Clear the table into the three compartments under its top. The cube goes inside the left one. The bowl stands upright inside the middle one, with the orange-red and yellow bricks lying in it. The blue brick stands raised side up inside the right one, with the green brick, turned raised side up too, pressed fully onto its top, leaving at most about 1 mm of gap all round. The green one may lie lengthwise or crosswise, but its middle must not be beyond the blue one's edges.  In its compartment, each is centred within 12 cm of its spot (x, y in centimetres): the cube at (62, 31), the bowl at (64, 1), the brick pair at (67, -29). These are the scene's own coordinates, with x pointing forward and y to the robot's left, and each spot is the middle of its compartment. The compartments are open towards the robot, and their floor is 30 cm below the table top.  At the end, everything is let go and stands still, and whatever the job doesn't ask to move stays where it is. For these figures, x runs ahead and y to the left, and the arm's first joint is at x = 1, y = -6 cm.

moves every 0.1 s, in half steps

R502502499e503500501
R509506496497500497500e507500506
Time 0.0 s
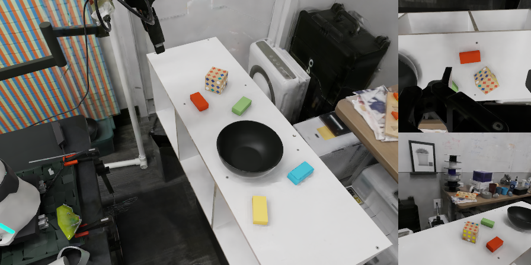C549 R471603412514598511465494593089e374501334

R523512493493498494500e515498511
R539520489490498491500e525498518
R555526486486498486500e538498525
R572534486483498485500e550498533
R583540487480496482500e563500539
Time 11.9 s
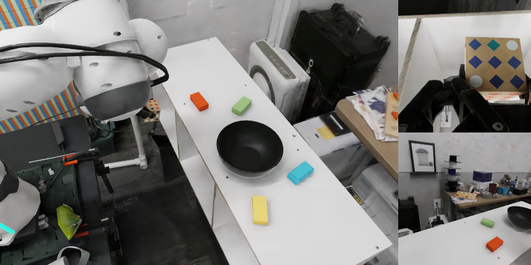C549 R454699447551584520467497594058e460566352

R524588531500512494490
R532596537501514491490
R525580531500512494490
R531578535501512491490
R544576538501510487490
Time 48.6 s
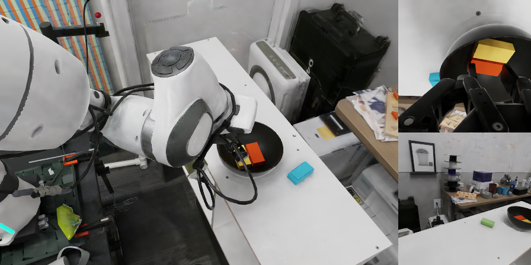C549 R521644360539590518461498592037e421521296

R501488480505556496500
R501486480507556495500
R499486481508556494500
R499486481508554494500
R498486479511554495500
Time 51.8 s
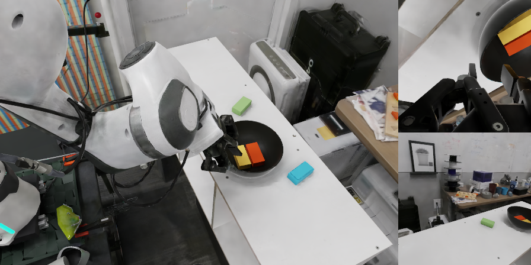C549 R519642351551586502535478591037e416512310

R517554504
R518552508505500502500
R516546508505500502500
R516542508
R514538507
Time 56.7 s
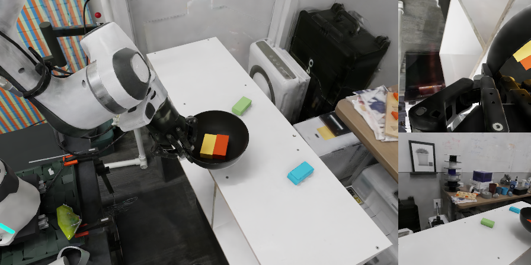C549 R492646357547585478576473560006e399503341

R421500487493544488494
R437500489494536490494
R433504489494536490494
R428510482491540489494e416518580
R437512483494536492494e430518567
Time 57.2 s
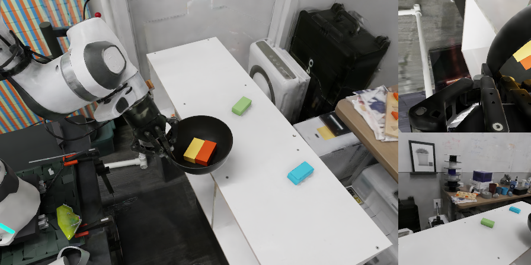C549 R480648357544583466586471541006e387504356

R431526485494534496494
R429536486493534499494
R423546486494536502494e485514538
R422558493497534508494e507514538
R426568494497532510494
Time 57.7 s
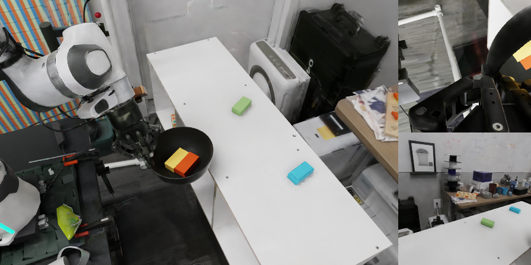C549 R466656357535583456593473524006e382507364

R432572491498530512494
R452556489499522509494
R466562497502516510494e528532562
R476572505505510511494e531548582
R481586512505506513494
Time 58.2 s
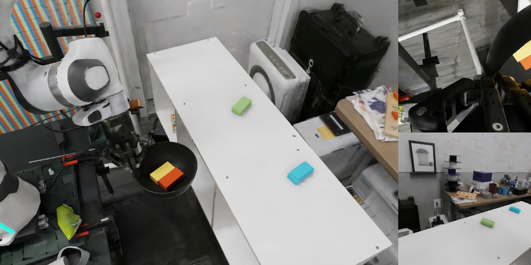C549 R455668358523585454597480512006e388511373

R495568504501500508494
R520568507500490506494e532570593
R539572516504480505494e535582596
R554582526504472505494
R547566515502478504494
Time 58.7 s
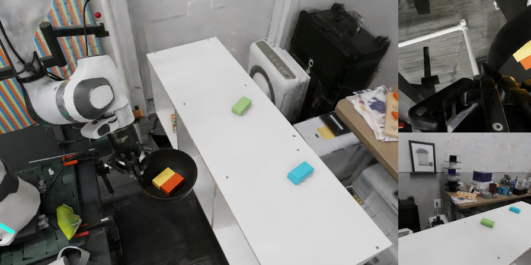C549 R457680360523587457597483519006e393523388

R554568515501474502494
R563568522503470503494
R569572530505466502494
R573578531504462505494
R575582530504460505494
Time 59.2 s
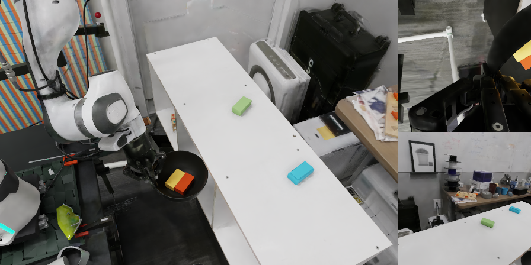C549 R466691364530588463592484535006e400538399

R575584530504460505494
R575586530504460505494
R576588532504460505494
R573586535506460504494
R575586536506462504494
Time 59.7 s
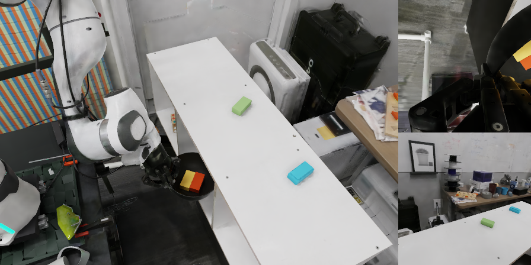C549 R478704368536589471582485555006e407557406

R577584535505464502494e562604505
R580584537505466502494
R562564531507476501494
R569558530508480499494
R576552532508484494494
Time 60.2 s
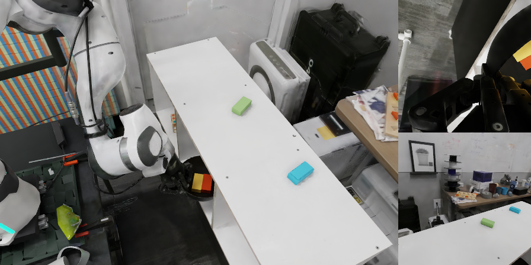C549 R489717371539589478572485568006e415572408

R582552536508486493494
R572546533508488493494
R564544530508492493494
R556538527508494493494
R551532524508496493494
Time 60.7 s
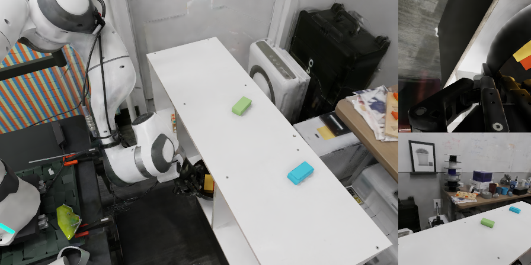C549 R499724374544587480568481571006e418583407

R544528523508498493494
R540522523508500494494
R536518520508500494494
R529512518509500496494
R524512516507500497494
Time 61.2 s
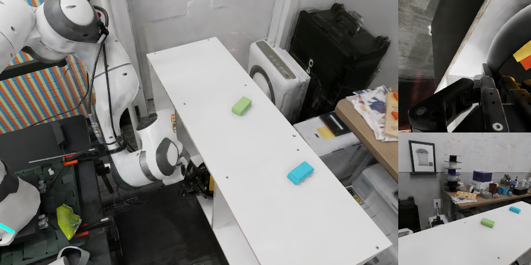C549 R503728375547586481566479572006e418589407

R519514516508500499494
R518516517508502499494e525506488
R517516515508502499494
R515510515508502499494
R512506514506500500494
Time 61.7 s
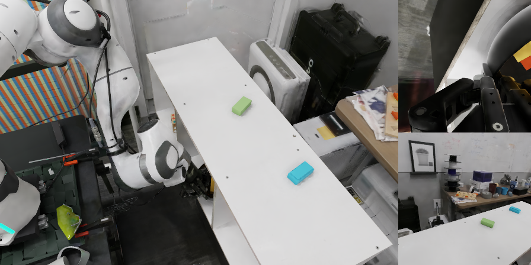C549 R504730375548586482567478571006e419591406

R512506514506500500494
R512504514
R511504515
R511504515
R510504513
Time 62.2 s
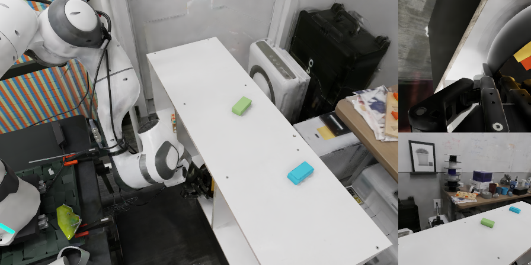C549 R505730376548586482567477570006e419591406

R506502510
R502502506
R500500504
R497500503
R496500502
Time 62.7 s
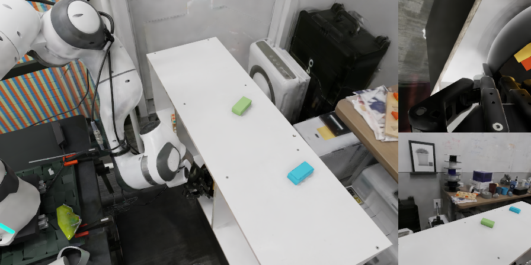C549 R506731377549586484567475570006e421591405

R494500502
R494500502
R496500502
R496500502
R496500502
R496500502
R496500502
R496500502
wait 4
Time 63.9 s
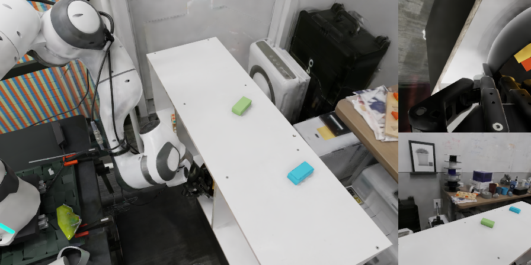C549 R506731377548586484567475570006e421591405

R498498496498500501532
R498498496498500501532
R498498496498500501531
R504494494498500501521
R506492493497500499512
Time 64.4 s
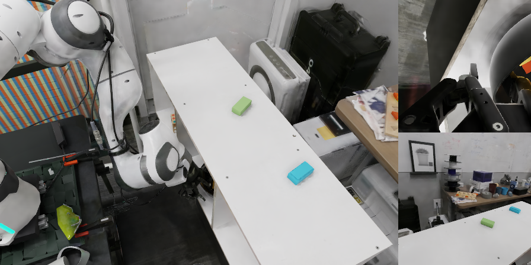C549 R505732378548587485567476571036e421591405

R506492493
R506492493
R506494493
R503494497
R501498497
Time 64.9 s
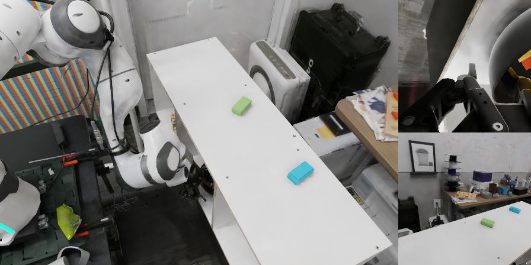C549 R506731377548586484567476571038e421591405

hold
hold
hold
R501466487
R503432475
R472400464497504503500
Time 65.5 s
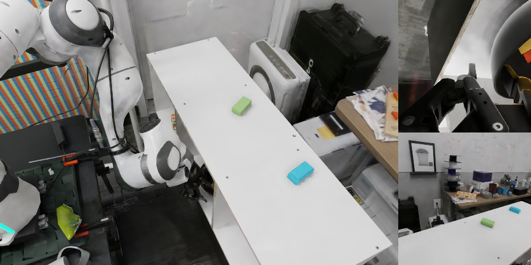C549 R506727374548586482567477571038e420587405

R437380461495506509500
R397374464492508512500
R371374469491508515500
R395408480491506510500
R401400484492508512500
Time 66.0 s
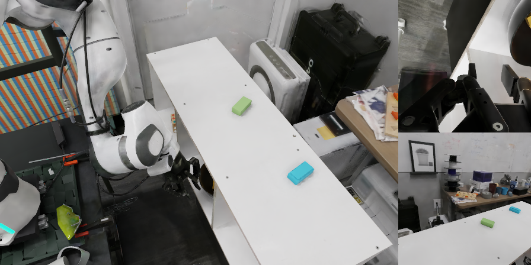C549 R492708368542588476571485569038e415565406

R409388488493510514500
R426362498499510518500
R438340512506512521500
R461326531516512524500
R475320545523514525500
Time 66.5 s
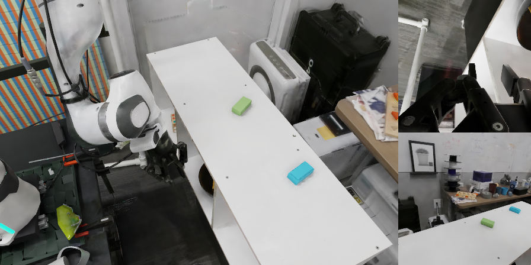C549 R482686368532590471576494565038e409535393

R485364538521510520500
R498362548527512519500
R502360551530514520500
R511364558535522522522
R521364563541528522522
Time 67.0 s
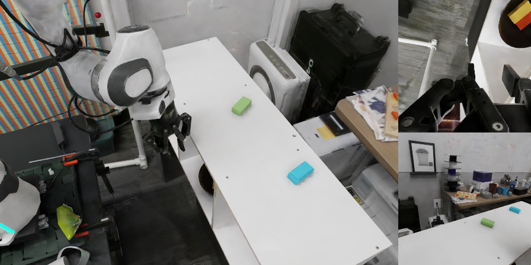C549 R482662375518597483582495557045e408509359

R534390557544534517520
R540422551542538513510
R547454546539540510500
R550478544536542509500
R558490546534544510500
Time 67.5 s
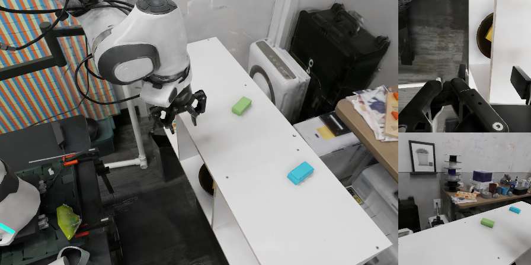C549 R488647384509599508594489533060e404505345

R565496547532544509500
R573502546531546507500
R578506548531546507500e540528570
R580512552531546507500e542532576
R583514555532546504500
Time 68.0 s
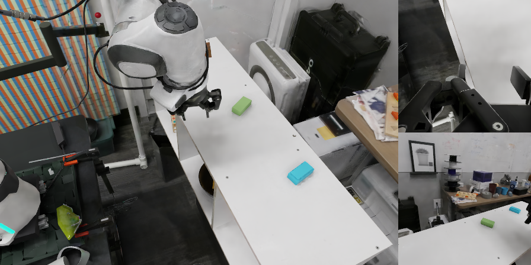C549 R497644392509595529599490503060e407506350

R588516557531546502500
R589520559531546502500
R589522559530546501500
R591524558532546500500e547548582
R593526557532548498500e544552586
